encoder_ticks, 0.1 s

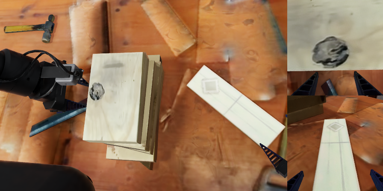R joints -22 -90 84 -77 -36 -66 -68, 285 -375 69, 61 72 -33, 76 -65 0, 103. L joints -89 82 -76 -115 -64 -57 -50, 339 112 213, 1 -50 -86, -100 -1 0, 56. Camera 145 -209 891, 27 23 -94, 7 -97 -22
1803,1026,3001,1169,1634,1298,1275,103,1035,2981,1183,738,1323,1398,1479,56

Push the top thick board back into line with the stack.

1804,958,2998,1094,1626,1301,1277,103,1027,2964,1181,737,1312,1402,1457,55
